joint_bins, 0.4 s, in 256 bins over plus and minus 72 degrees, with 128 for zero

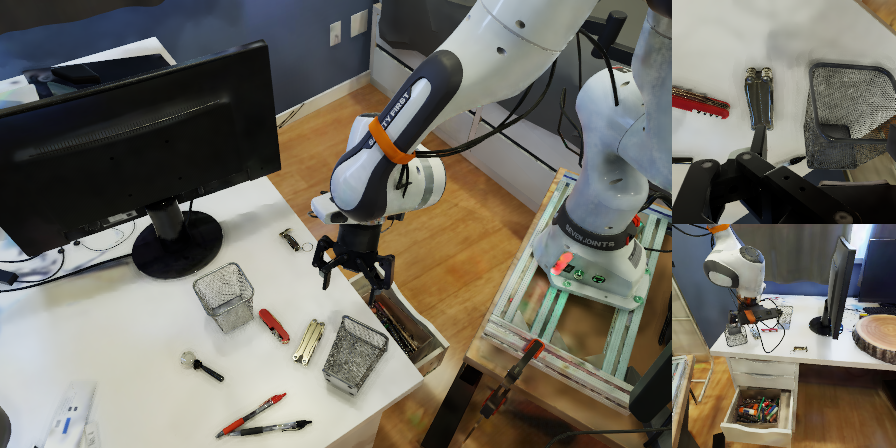R joints 55 15 -11 -143 72 153 -122, 349 -323 115, 43 12 -90, -19 98 4, 88. Camera 736 -97 877, -53 -35 -77, -55 84 0

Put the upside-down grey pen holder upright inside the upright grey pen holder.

122 133 128 129 143 118 108 255
